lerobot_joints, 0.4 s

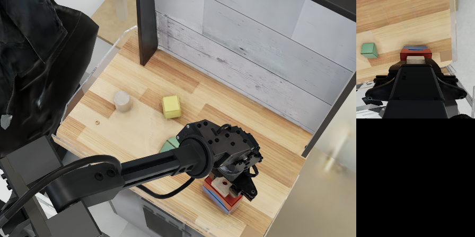R joints -28 3 35 2 51 -13, 231 -118 89, 1 0 -100, -27 -96 0, 29. Camera -1 -171 855, 34 20 -92, 51 -86 0
{"j1.pos": -27.6, "j2.pos": 2.6, "j3.pos": 34.9, "j4.pos": 1.8, "j5.pos": 51.1, "j6.pos": -13.4, "grip.pos": 55}

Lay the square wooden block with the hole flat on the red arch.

{"j1.pos": -27.4, "j2.pos": 4.5, "j3.pos": 35.6, "j4.pos": 1.9, "j5.pos": 48.7, "j6.pos": -13.2, "grip.pos": 35}
